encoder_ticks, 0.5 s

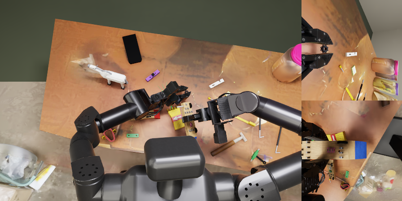R joints -102 -71 116 -126 39 -37 33, 306 -130 182, 8 47 -88, -24 87 44, 46. L joints -50 22 -82 -80 50 14 0, 491 -153 68, 41 -76 -51, -88 -48 1, 24. Camera 13 58 1315, 32 -1 -95, -1 -100 1
889,1246,3370,615,2487,1625,2420,46,1479,2295,1114,1140,2618,2204,2049,24

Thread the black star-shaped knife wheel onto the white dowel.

888,1246,3370,615,2487,1625,2420,0,1470,2306,1118,1121,2623,2211,2053,0
